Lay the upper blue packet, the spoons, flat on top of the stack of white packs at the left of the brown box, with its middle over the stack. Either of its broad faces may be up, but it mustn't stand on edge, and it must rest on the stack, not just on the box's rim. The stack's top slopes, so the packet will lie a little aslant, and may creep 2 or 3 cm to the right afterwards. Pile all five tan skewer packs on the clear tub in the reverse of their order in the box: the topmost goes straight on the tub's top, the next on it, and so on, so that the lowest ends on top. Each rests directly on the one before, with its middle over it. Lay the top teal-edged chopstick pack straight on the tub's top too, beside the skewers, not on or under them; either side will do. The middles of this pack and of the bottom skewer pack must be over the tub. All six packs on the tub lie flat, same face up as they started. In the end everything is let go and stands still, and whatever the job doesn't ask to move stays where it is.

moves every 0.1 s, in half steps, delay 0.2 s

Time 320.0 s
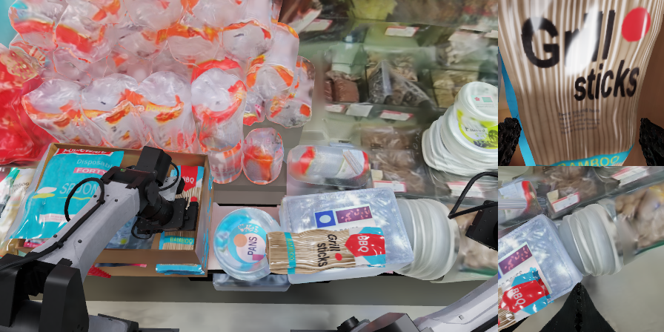C561 R605645300510587549590513459000 L462698315525597502597475499093

L500510494
L499504496
hold
hold
hold
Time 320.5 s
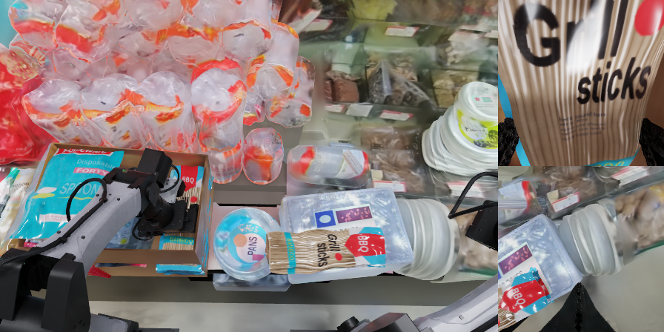C561 R605645300510587549590513459000 L462700314526597499597474500093

L491494502500504513495
L482490503500508527495
L473484507501510540490
L467476507502512549493
L467478505503508538500
L470482502502502528500
L477486500501500519500
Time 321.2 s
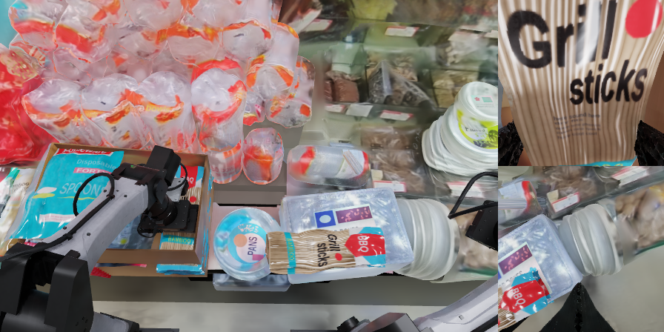C561 R605645300510587549590513459000 L461699314514599499599486494082

L483486501499500516500
L485486502500500515493
L485486502500500513493
L487490500501498511486
L492494500500498506486
